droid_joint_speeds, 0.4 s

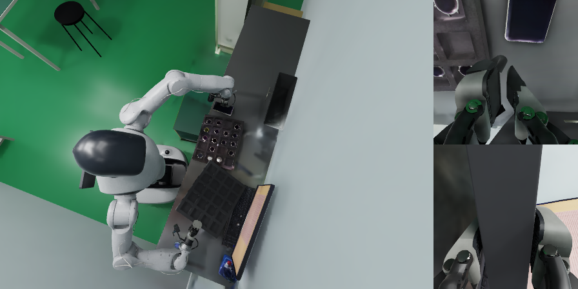R joints -101 -32 91 -77 -121 9 -77, 328 -330 156, 38 92 -9, 28 -2 96, 39. L joints -31 -54 77 -54 133 25 55, 492 489 177, 0 0 -100, 22 97 0, 0. Camera 447 -107 1373, -1 23 -97, 100 3 0

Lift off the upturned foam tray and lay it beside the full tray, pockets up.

[0.24, -0.14, -0.23, 0.43, -0.16, 0.72, -0.18, 1.00, 0.00, 0.00, 0.00, 0.00, 0.00, 0.00, 0.00, 1.00]
